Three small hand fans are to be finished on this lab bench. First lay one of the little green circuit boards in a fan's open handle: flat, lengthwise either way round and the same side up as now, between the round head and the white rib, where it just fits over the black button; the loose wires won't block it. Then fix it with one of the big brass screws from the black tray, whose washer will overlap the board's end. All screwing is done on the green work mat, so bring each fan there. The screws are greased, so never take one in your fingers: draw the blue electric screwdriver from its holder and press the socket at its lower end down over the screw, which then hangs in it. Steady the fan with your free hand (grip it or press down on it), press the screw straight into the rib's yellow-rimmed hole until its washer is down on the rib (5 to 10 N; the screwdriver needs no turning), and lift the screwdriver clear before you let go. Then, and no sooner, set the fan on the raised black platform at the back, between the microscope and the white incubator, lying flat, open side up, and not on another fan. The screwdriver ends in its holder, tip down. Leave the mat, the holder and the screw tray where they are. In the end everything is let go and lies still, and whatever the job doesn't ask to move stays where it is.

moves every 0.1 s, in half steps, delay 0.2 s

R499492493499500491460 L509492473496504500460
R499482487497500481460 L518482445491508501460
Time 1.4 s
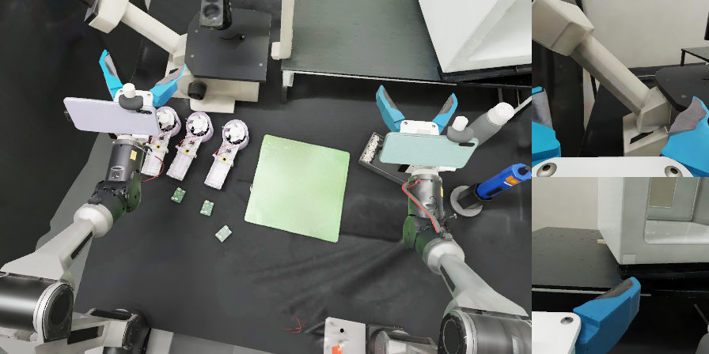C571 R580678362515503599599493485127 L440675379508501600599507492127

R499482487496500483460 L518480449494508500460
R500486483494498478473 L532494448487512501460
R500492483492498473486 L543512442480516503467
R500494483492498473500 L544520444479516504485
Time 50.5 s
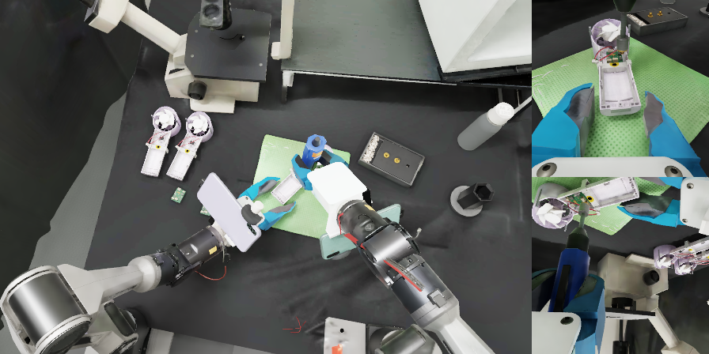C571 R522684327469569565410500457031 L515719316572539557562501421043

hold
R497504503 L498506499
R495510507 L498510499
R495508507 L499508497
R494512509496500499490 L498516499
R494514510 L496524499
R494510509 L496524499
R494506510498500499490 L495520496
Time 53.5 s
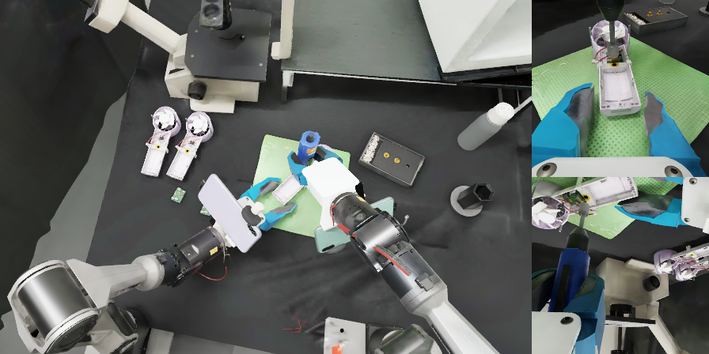C571 R521688330470571563410501457031 L515721316572538557562501421043

R495512502
R497510501
R500508500
R500506500
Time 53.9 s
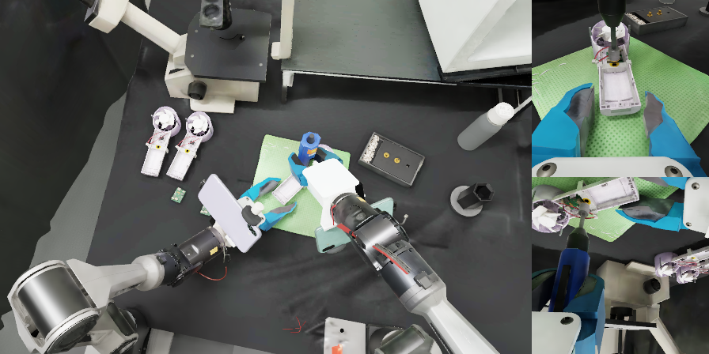C571 R521689330470571563410501457031 L515721316572538557562501421043

R500506500
R500506500
R500506500
hold
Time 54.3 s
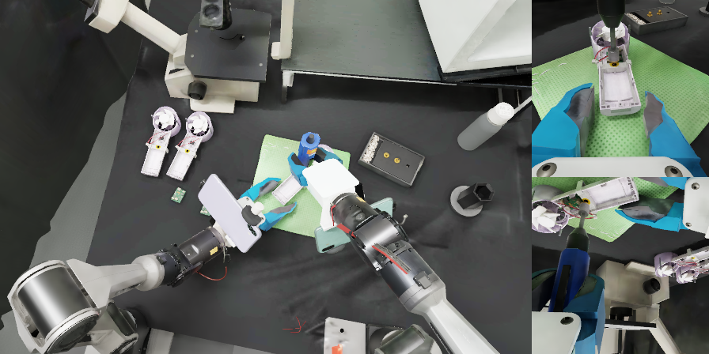C571 R521690330470571563410500457031 L515721316572538557562501421043

hold
hold
hold
R501508498498500499490
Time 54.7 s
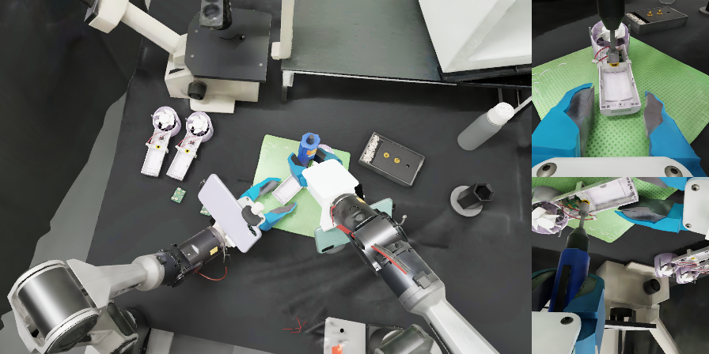C571 R521690330470571563410500457031 L515721316572539557562501421043

R499518497494498498490
R500524496495498496490
R501530496493500495490
R502530494493500497490
R502528494493500497490
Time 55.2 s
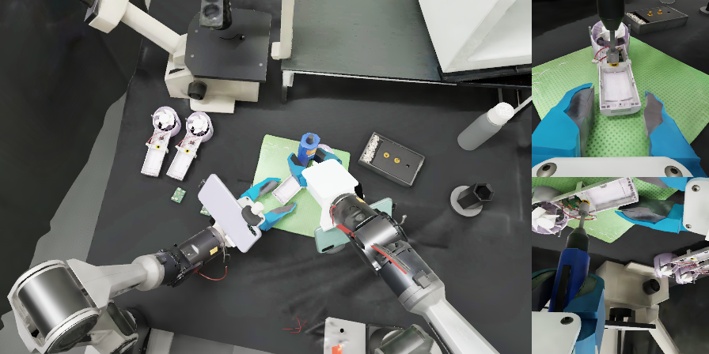C571 R520690330470571564410500457031 L515721316572539557562501421043

R503528493491500494490
R504528491491500494490
R504526491493500497490
R504522491493500497490
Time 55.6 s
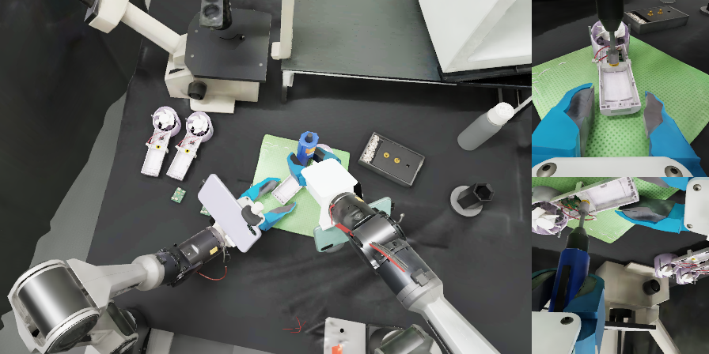C571 R520691331470571563410500456031 L515721316572539557562501421043

R504522491493500495490
R502506494496500499490
R500492500500500500490
R500492500
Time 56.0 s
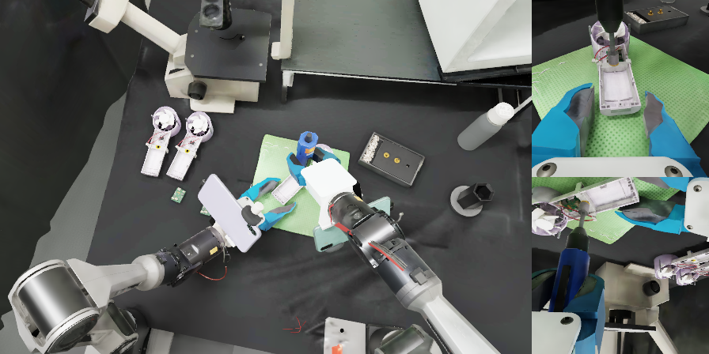C571 R520691331470572563410501456031 L515721316572539557562501421043

R500494500
R501494498
R501494498
R501494498
R501494498
R500494500
R500494500
R500494500
R500496500
R500496500
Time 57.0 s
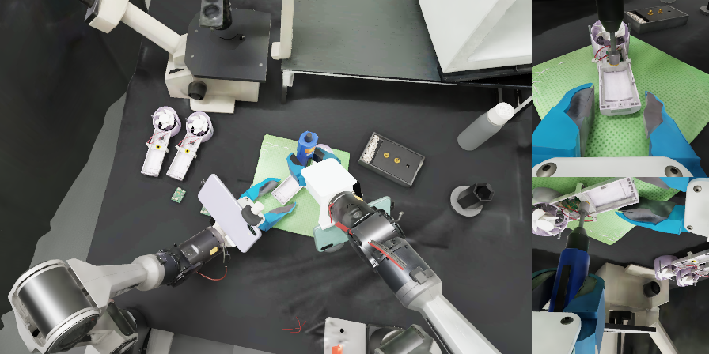C571 R520691330470572563410501456031 L515721316572539557562501421043

R500496500
R499496502
hold
R499490502
R497484501503500503490
R497478501505500504490
R499472504507500505490
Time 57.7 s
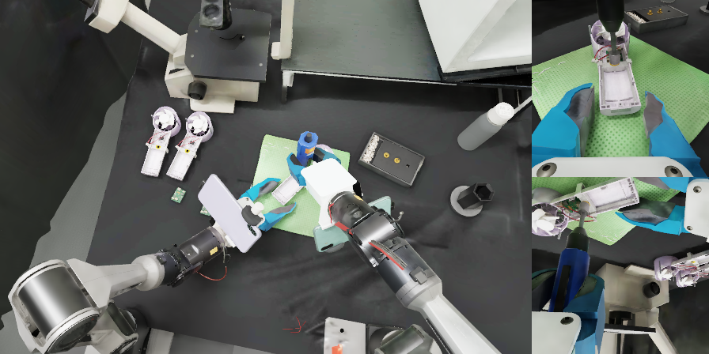C571 R520691330470572562410501456031 L515721316572539557562501421043

R499464502509500506490
R500456500512500507490
R499460502510500506490
R499472504509500506490
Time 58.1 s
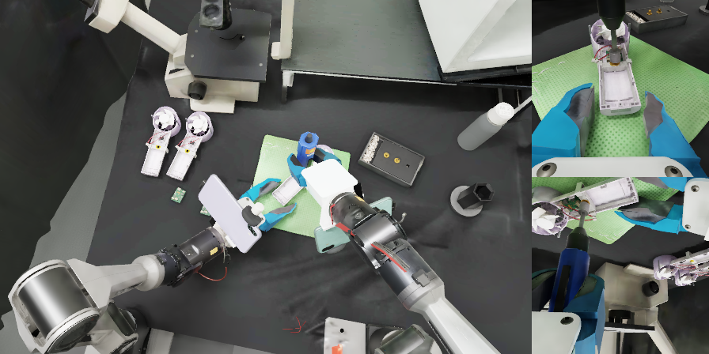C571 R520689330469571563410501456031 L515721316572539557562501421043

R498482506507500505490
R498484506505500504490
R498484506505500504490
R497482507507500503490
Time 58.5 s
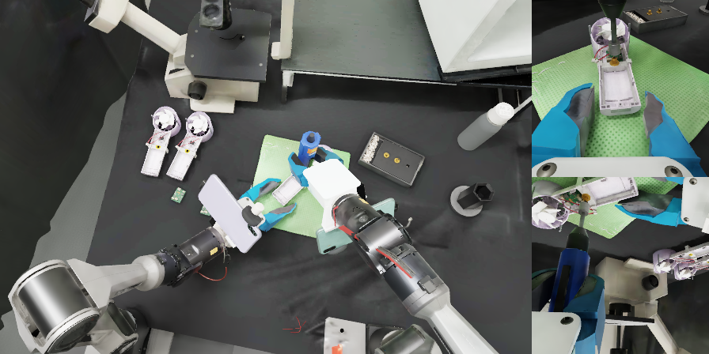C571 R520688329469570564410500456031 L515721316572539557562501421043

R500484506506502502490
R498488506
R496490505
R494492504
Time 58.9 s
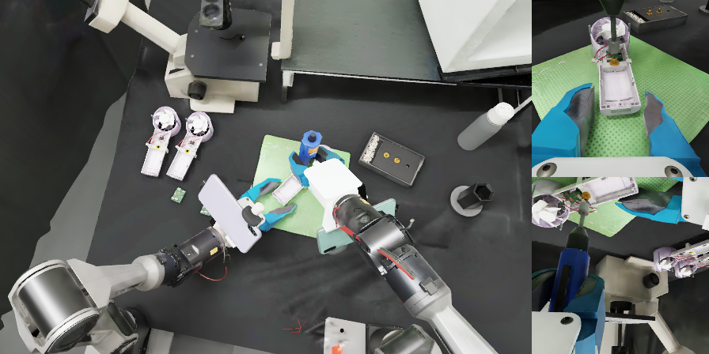C571 R521686329469570565410500457031 L515721316572539557562501421043

R497494503
R497496501
hold
hold
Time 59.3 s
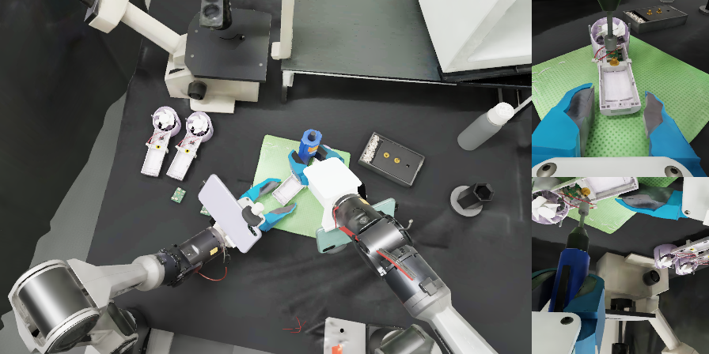C571 R520686330469569566410500457031 L515721316572539557562501421043

hold
hold
R515480484504500501490
R529460466505502504490
R533462461
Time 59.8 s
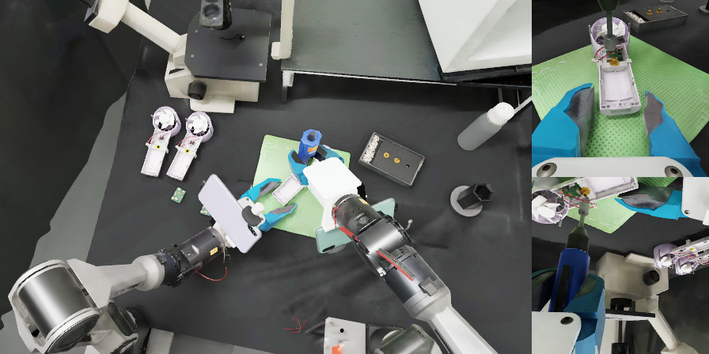C571 R520684330468568566410500457031 L515721316572539557562501421043

R550492462496508499490
R564518465491514496490
R574530465489516496490 L501488503501500498490
R580530468490518494490 L503476503501500496490
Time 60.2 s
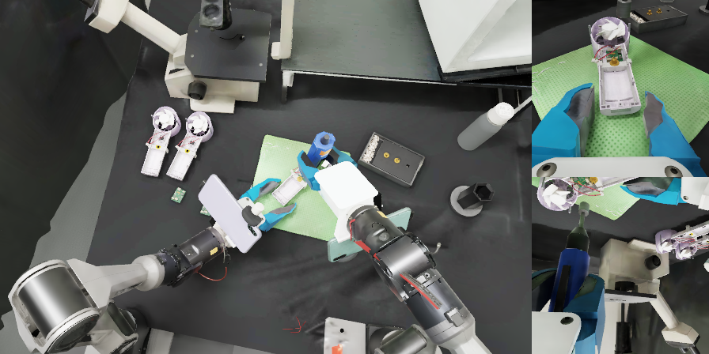C571 R526677325468564570409500459031 L515721316572539557562501421043

R576528483490518494490 L506448507505500493490
R572528499490520494490 L511420509508500490490
R557526503491516494490 L515418510509500489490
R555526507491516496490 L518406514512500487490
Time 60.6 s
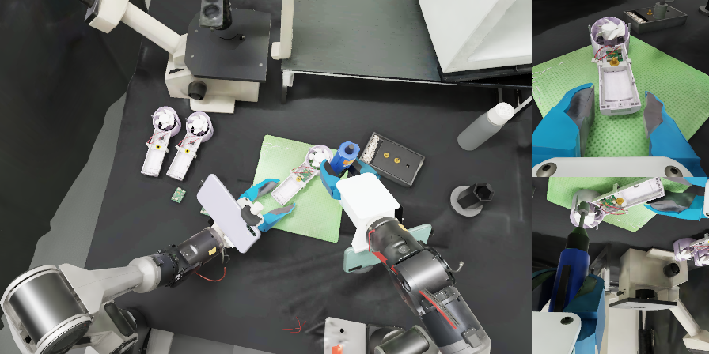C571 R538679322477567571405500469031 L514718315572539557562501421043

R561528509491518496490 L517400516512500487490
R551528508491514496490 L517412511509500489490
R556528516491516496490 L521414513506502491490
R566526524493520497490 L525414512
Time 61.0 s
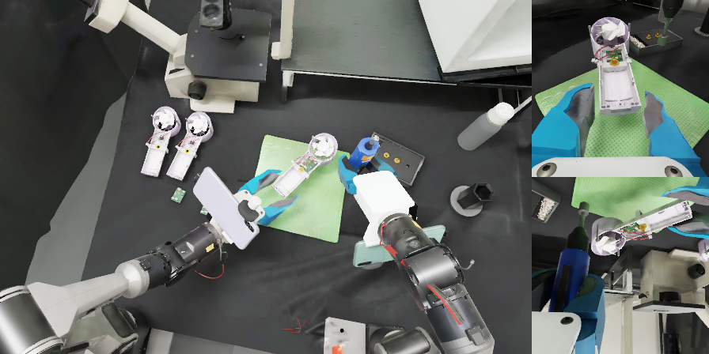C571 R547680325484567572403501478031 L515706318573533559562502422043

R577522533494524500490 L526408515501502498490
R553512528496516500490 L522426511
R554504532497516501490 L529430514
R558502538499518502490 L536430517501502498490
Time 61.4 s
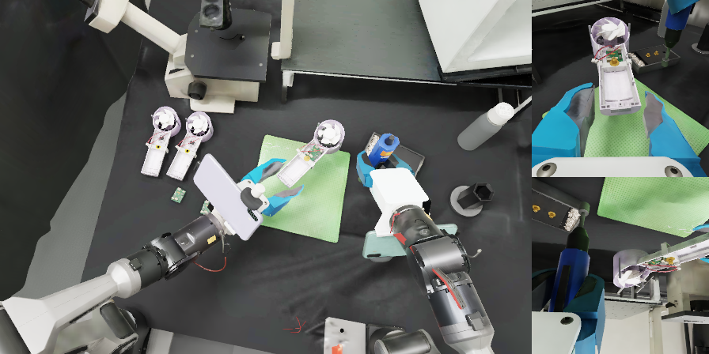C571 R557683327493570571401502488031 L517697320573534559563500422043

R571504544500522500490 L542420524
R551504534500516500490 L534436518
R555504535500516500490 L536438519501502498490
R564504539501518503490 L542438519
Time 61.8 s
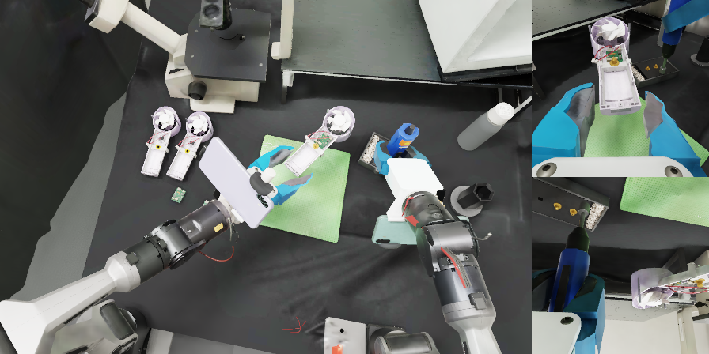C571 R568684333501570571400502499031 L522686324573534559563500422043

R578504547501522503490 L549426524
R557502536500516500490 L538436518
R534516527502512501490 L540440525503500497490
R526528521502510501490 L546442536503498499490
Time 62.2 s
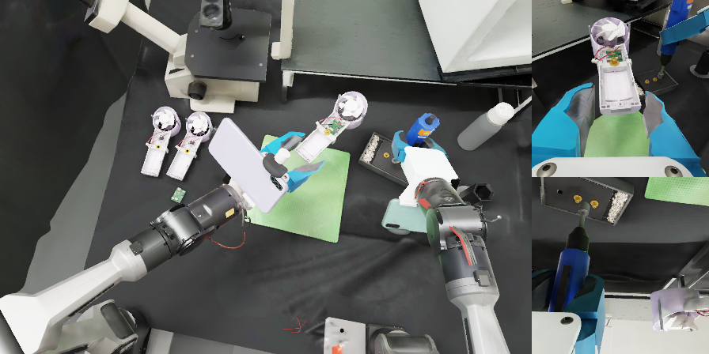C571 R579684339508570571400501510031 L527678327572536559563500422043

R525536519502508501490 L551440540
R518534509 L553452551502496501490
R513526501 L553468560500494500490
R509518499 L550482563500492500490
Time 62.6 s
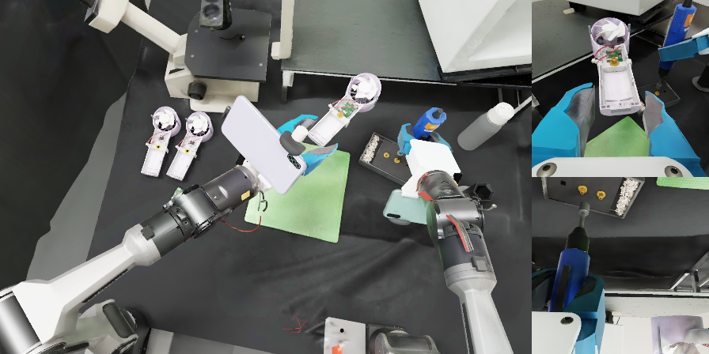C571 R582686342510568573401501513031 L533672334571537560565500424043

R507516499 L549492565500492500490
R505516498 L550494570503492499490
R505516498 L553492573503494497490
R505514498 L552486575504494495490
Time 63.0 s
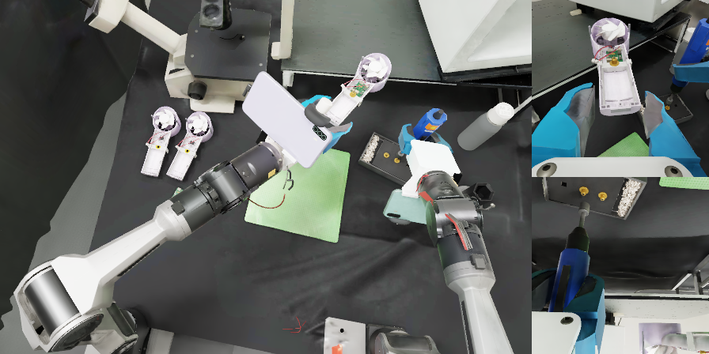C571 R582687343511568573401501514031 L540673346567540563569499428043

R503510499 L550482578507492494490
R501506498 L550480578507492492490
L534478555507494494490
L534478555507494494490
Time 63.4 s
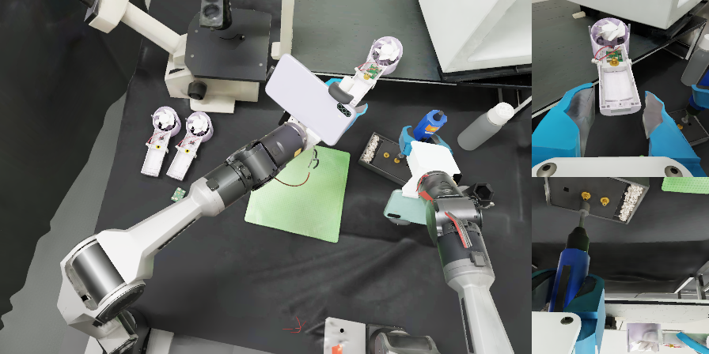C571 R583689342511569571401501514031 L549675358564539566572499431043

L539478563507492494490
L548474573509492493490
L535478553507494494490
L531486551507494494490
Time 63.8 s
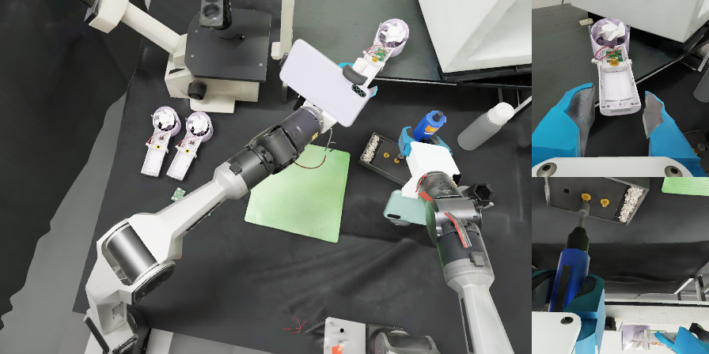C571 R583689342511569571401501514031 L555676368562537570575498434043

L530486555509492495490
L531484558509492495490
L521484543508494497490
L510494528504496500490
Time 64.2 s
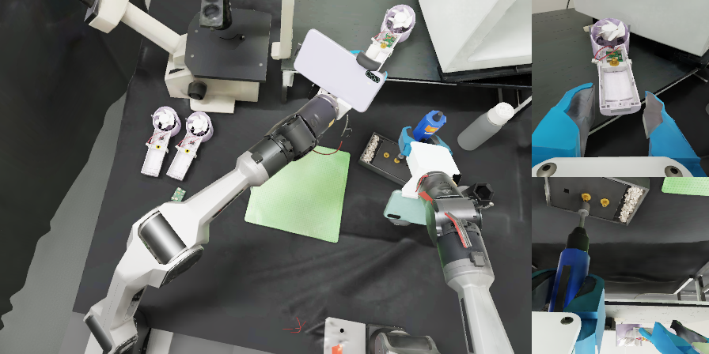C571 R583689342511569571401501514031 L560677376559535572578498437043

L504498517
L504500512502498501490
L504498512
L503496510
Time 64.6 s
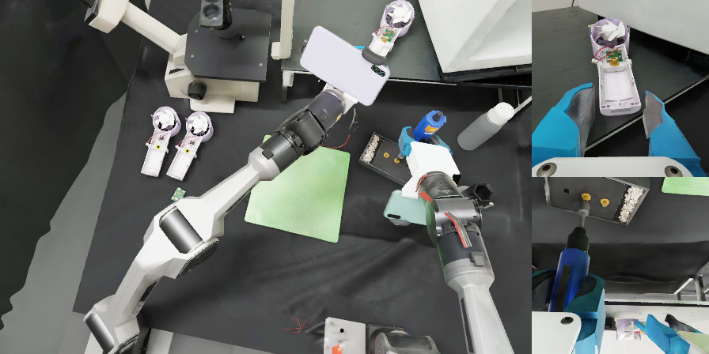C571 R583689342511569571401501514031 L561681380557536574580499440043

L503490508503500499490
L504490506
L505494504503502499490
L506498502
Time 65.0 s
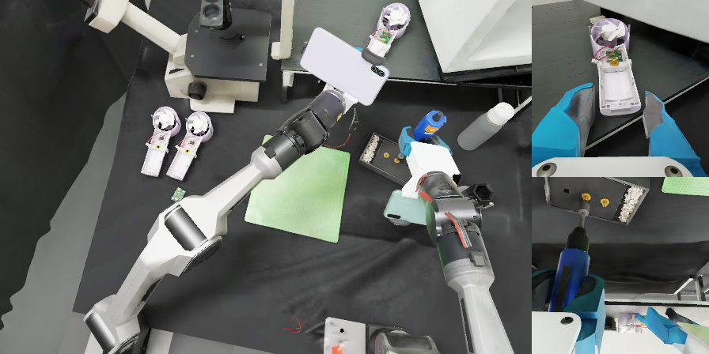C571 R583689342511569571401501514031 L561683382555537575580500440043

L506496502
L506496502
L506496500
L504496500
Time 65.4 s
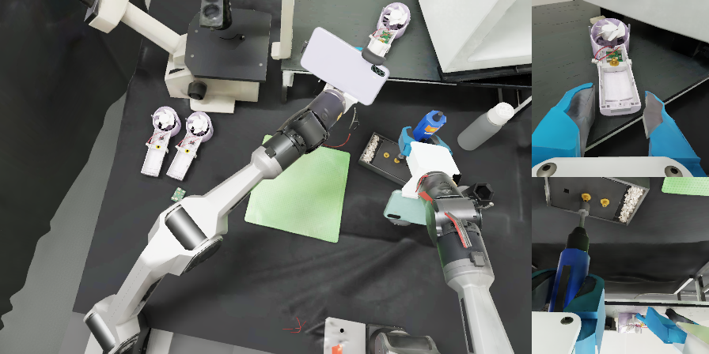C571 R583689342511569571401501514031 L561684382555537574580500440043

L504496501
L504496500
L504496500
L504496500
L503496499
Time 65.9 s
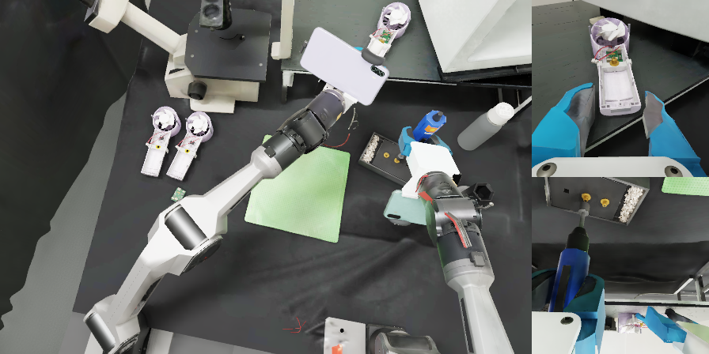C571 R583689342511569571401501514031 L561684382556537574580500440043

L503496499
L503496499
L502496501
hold
L500496500
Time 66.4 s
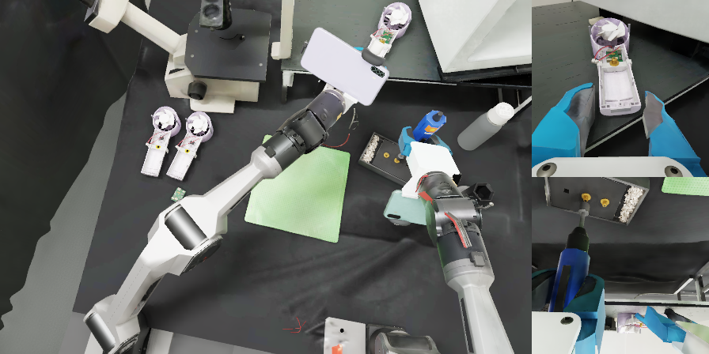C571 R583689342511569571401501514031 L561684382556536574580500440043

L500496500
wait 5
L500496500500500500514
L500496500500500500512
L500498500500500500509
L501504498
L499508497
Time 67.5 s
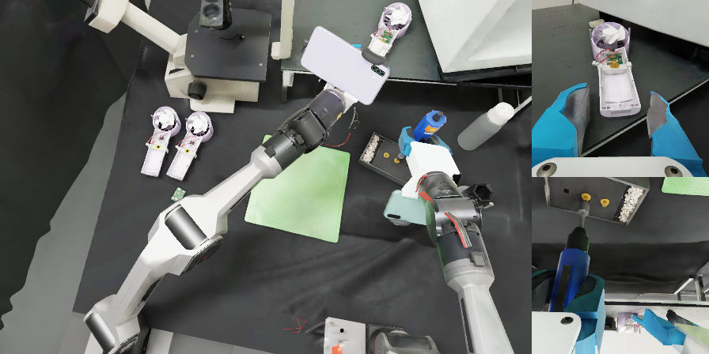C571 R583689342511569571401501514031 L561682382557535575580500440054

L499506497
R500502500 L482498475497500503500
R501506498 L465490453493500506500
R501508496 L454474438494502504500
R501506498 L467472452
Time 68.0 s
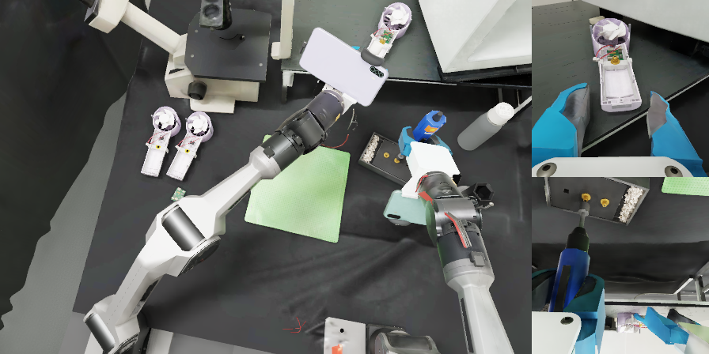C571 R583689342511569571401501514031 L558683379555539574580500440054

R502504501 L466476452499502502500
R501504503 L458486449
R501504503 L447494438499502504500
R500506500 L464490455
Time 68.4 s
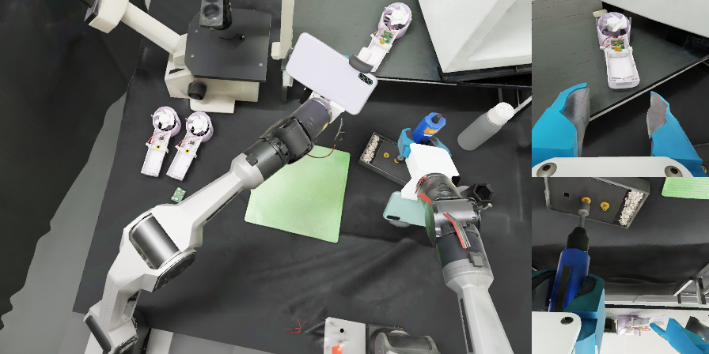C571 R583690342511569572401501514031 L551681371555542572580500440054

R502508501 L458490459499500502492
R501510503 L448494458497500501492
R501510503 L443500455495498502495
R501508503 L437506459494496504500
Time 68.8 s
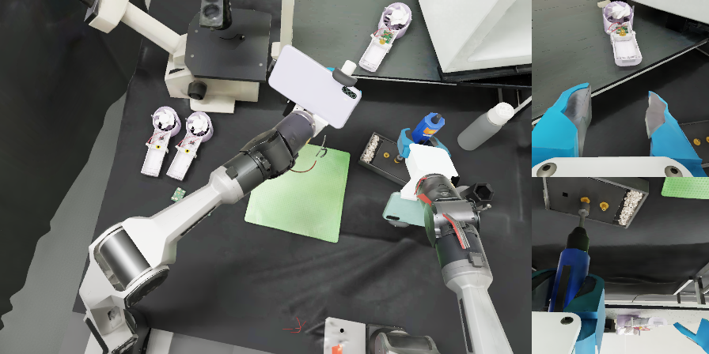C571 R583691342511569572401501514031 L543680364554544572580500440048

R502506501 L430510465491494505500
R502506501 L421520466490492509500
R502506501 L414528467487490512500
R502506501 L409534468484490513500
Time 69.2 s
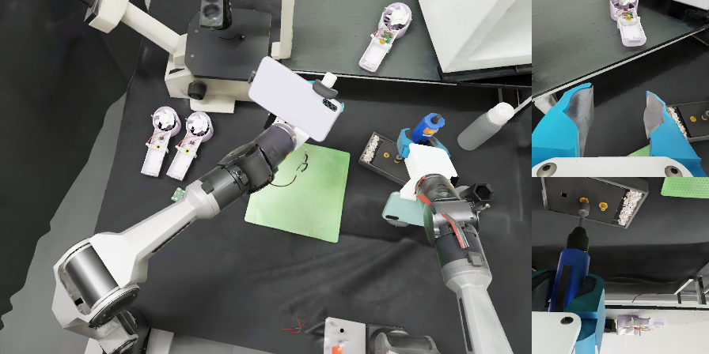C571 R583691342511569572401500514031 L533681356552549570581500441046

R502504501 L408536467484490513500
L434528478489494511500
L434528476487494510500
L430532472487494512500
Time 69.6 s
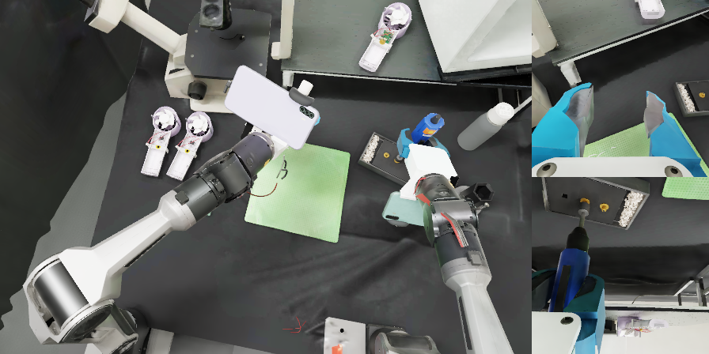C571 R583692342511569572401501514031 L519684351545557569584500445046

L417536465484492513500
L435530474487494510500
L433532473485494509500
L427534468485494511500
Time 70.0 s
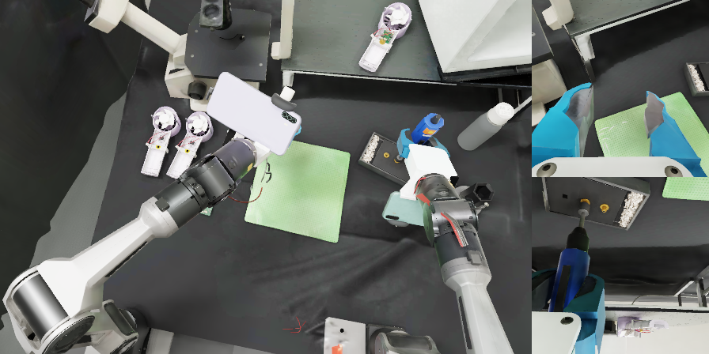C571 R583692342511569572401501514031 L510688346541563566585501447046

L416540462482494512500
L434534471485494511500
L432534470485494511500
L427536466483494510500
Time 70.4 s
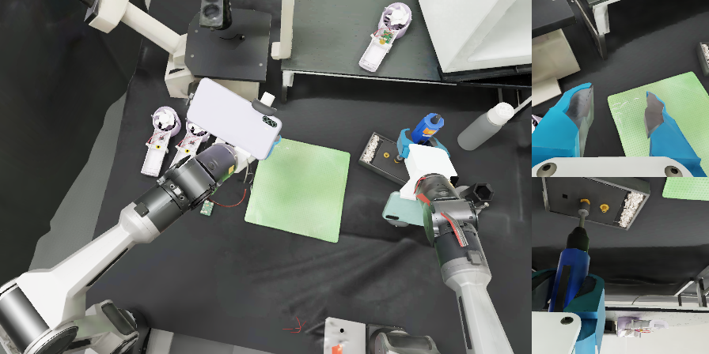C571 R583692342511569572401501514031 L499691341536570562586501450046

L418540458480494511500
L434534467485494509500
L434536465485494511500
L429536463483494510500
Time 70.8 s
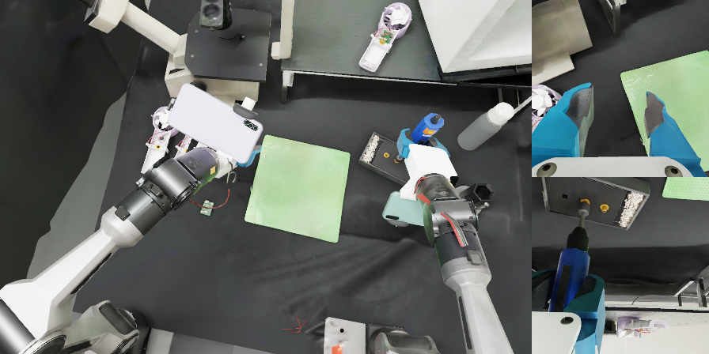C571 R583692342511569572401501514031 L488695337531576557588501452046

L418540456480494511500
L432534464483496510500
L433536462483496510500
L428538460481494510500
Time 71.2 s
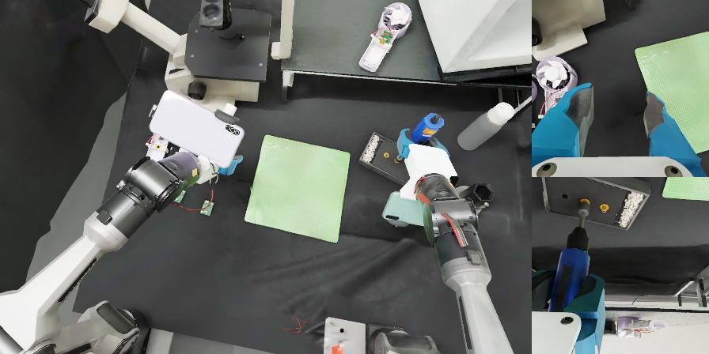C571 R583692342511569572401501514031 L478699332525581552589502454046

L422542453478494511500
L435536459481496510500
L435536457481496510500
L430538455481494510500
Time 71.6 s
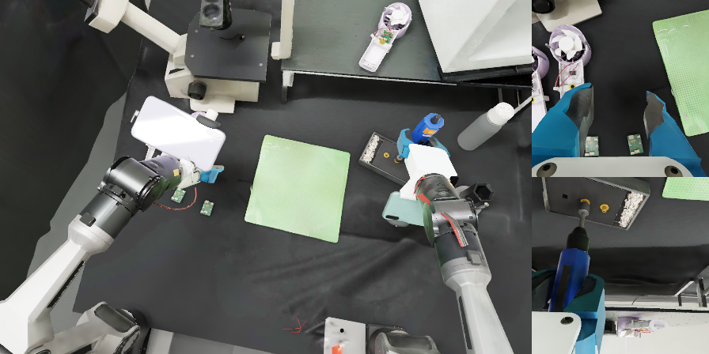C571 R583692342511569572401501514031 L467703327520587546590502457046

L425540450478494511500
L437536458481496510500
L454540460484498507500
L467544465487500506500
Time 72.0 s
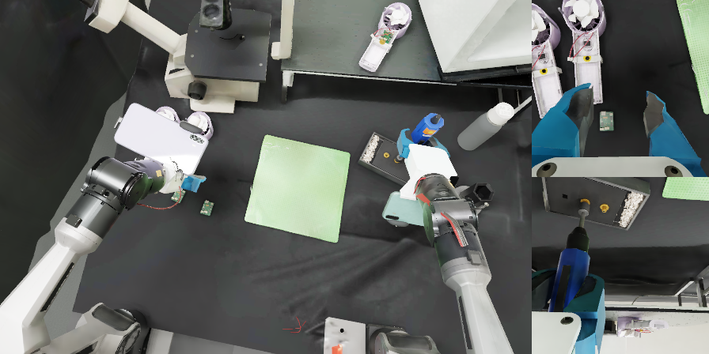C571 R583692342511569572401501514031 L457707322515591539591502459046

L472546467488502504500
L478540474490502504500
L484532481492500503500
L486524486
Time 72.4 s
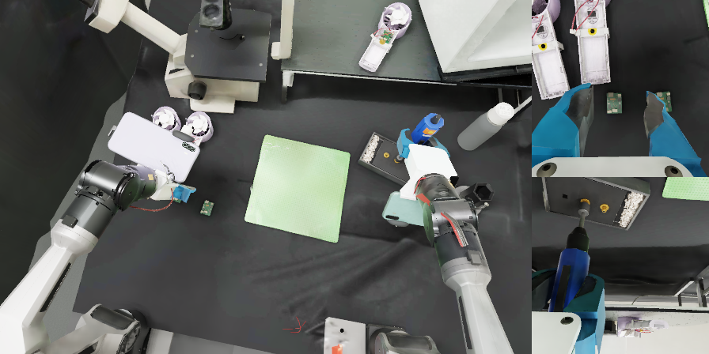C571 R583692342511569572401501514031 L453713317513594533591502458046

L487522488495500502500
L487522488
L487522488
L488524487495500502500
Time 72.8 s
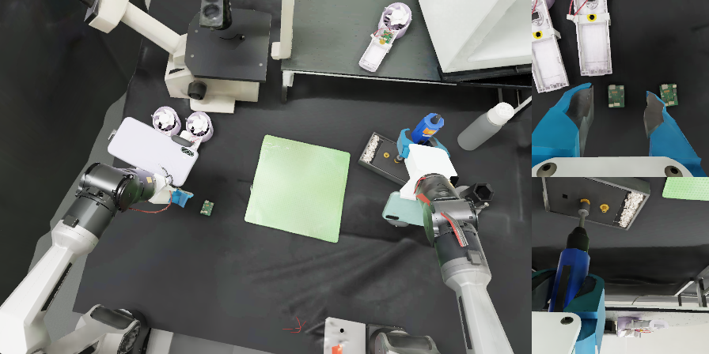C571 R583692342511569572401501514031 L452715316513594531590502457046

L492518488
L495512491
L494512493
L494512493
